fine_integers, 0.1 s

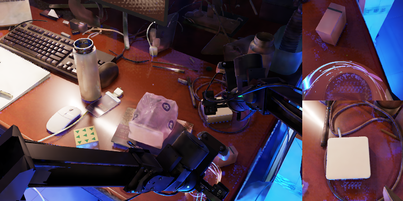R 555 -190 95, 66 16 -74, 21 -98 -2, 87. L 331 -127 61, 49 -50 -71, -71 -70 1, 87. Camera -129 -36 719, 74 5 -68, 7 -100 0
55485,-19039,9496,-28275,-2896,-10920,8732,33096,-12680,6085,24585,-10209,10001,8723

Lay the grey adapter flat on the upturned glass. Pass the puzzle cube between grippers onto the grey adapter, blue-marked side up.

55656,-19416,9395,-28437,-2784,-11051,8780,32748,-12051,7576,24530,-10077,10199,8778
